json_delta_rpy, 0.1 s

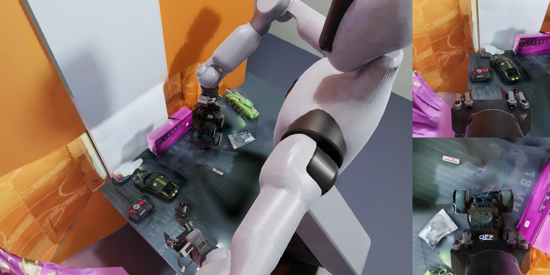R 476 -196 110, 1 -2 -100, 97 25 0, 65. L 304 327 172, 79 -22 -58, -26 -96 0, 59. Camera -11 598 1203, 33 -52 -79, -84 -54 0

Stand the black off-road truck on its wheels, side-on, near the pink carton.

{"right": {"position": {"x": 2.6, "y": 18.1, "z": 0.0}, "rotation": {"roll": -0.2, "pitch": 0.0, "yaw": -4.5}, "grip": 0.28}, "left": {"grip": 0.67}}
